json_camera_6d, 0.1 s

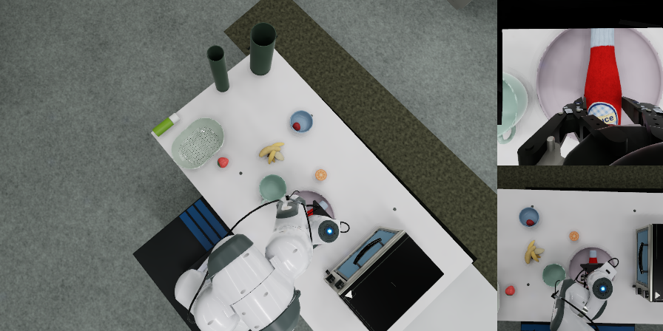R 248 258 1239, 0 14 99, 67 74 -10, 61. Camera 1299, 0 -13 -99
{"arm": {"position": [0.248, 0.258, 1.239], "rotation": [0.745, -0.660, 0.093, 0.667, 0.738, -0.102], "gripper": 0.061}}

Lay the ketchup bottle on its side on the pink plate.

{"arm": {"position": [0.252, 0.254, 1.243], "rotation": [0.752, -0.654, 0.085, 0.660, 0.745, -0.102], "gripper": 0.021}}
